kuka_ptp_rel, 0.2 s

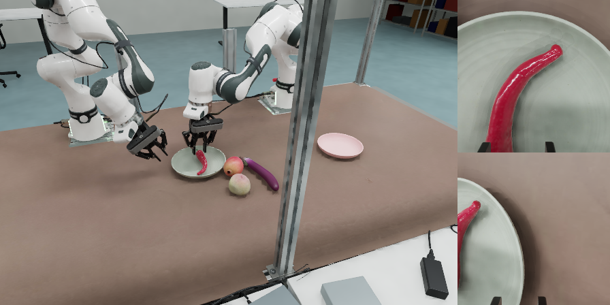R joints 18 10 7 -137 49 144 -27, 432 -243 100, -8 47 -88, 14 -87 -48, 30. L joints -28 50 -35 -83 30 128 -78, 408 -90 75, 3 -8 -100, 11 -99 8, 44. Camera 1473 -339 775, -79 28 -55, 33 94 0

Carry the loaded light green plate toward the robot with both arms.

R: GRIP(29.9)
L: PTP_REL {A1 7.56, A2 -5.11, A3 -3.27, A4 -11.21, A5 -1.68, A6 10.59, A7 1.34}
L: GRIP(36.5)
